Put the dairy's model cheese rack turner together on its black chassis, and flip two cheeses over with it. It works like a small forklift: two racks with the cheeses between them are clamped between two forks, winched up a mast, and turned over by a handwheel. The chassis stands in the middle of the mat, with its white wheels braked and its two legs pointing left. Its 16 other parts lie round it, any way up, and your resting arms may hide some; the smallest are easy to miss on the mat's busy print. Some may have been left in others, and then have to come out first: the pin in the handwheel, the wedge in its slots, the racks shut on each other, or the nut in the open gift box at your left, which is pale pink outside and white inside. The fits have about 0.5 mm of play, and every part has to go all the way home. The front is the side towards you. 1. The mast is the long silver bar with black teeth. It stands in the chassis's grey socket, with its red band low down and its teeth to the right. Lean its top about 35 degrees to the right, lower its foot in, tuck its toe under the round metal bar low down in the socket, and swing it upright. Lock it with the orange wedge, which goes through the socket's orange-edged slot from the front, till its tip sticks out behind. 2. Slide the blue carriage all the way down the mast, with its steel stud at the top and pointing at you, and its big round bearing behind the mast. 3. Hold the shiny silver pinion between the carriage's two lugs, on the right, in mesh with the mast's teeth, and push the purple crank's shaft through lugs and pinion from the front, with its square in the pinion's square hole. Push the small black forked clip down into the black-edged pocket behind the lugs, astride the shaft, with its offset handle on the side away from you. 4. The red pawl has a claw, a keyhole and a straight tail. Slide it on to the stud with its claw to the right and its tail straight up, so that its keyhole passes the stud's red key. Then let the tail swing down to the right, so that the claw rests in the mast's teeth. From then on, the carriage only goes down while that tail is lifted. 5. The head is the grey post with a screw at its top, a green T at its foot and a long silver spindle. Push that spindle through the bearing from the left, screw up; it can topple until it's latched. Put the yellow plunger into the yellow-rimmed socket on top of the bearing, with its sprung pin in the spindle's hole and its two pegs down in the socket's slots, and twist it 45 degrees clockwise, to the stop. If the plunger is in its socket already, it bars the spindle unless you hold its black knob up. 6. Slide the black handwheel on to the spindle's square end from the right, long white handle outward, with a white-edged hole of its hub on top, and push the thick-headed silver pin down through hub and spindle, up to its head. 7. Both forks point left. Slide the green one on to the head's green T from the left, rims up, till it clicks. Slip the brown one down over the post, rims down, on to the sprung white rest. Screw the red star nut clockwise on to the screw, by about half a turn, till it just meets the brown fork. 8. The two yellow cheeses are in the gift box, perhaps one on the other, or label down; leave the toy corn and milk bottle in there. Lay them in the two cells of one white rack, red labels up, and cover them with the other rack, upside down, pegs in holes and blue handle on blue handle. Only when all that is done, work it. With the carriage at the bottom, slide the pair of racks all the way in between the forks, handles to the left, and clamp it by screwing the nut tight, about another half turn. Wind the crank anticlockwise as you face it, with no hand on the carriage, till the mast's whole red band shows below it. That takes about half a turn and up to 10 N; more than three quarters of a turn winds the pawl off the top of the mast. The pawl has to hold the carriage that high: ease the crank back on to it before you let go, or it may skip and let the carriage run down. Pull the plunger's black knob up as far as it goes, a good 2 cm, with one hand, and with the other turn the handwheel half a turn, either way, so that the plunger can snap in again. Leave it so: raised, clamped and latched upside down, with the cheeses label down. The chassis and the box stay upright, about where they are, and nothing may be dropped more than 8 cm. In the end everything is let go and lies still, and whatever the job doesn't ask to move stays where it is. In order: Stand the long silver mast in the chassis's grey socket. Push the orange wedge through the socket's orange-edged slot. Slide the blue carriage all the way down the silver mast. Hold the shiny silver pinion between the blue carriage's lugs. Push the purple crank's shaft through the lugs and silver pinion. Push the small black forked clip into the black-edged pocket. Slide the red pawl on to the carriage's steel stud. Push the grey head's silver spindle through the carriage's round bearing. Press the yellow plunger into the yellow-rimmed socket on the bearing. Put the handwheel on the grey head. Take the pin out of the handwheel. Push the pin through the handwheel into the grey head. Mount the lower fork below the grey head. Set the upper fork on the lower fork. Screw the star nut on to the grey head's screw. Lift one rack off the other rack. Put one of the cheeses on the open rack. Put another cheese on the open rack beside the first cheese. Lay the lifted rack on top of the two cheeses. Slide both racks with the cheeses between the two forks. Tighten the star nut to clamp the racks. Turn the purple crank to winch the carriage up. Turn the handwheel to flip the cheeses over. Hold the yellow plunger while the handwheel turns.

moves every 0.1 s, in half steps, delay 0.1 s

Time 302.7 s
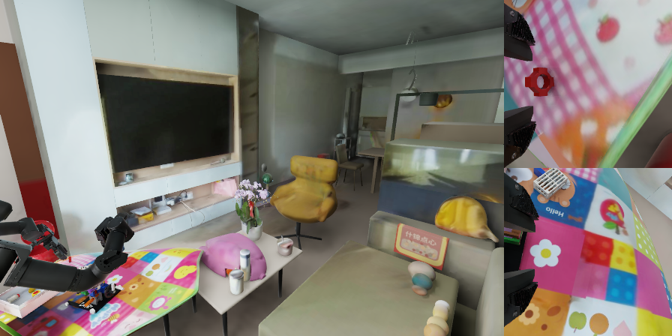C514 R307694549479585548595529489046e351654451 L189742601536590527439500580055e158643510

L509530504
L508528507
L512526505
L507514505500500500460
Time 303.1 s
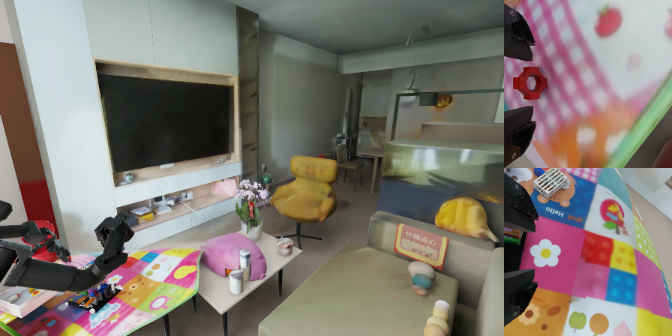C514 R307694549479585548595529489046e351654451 L191748602536589527439500579055e162646511

L501504502500500500460
L498498501500500500460
L500498500500500500461
L501498502500500500461
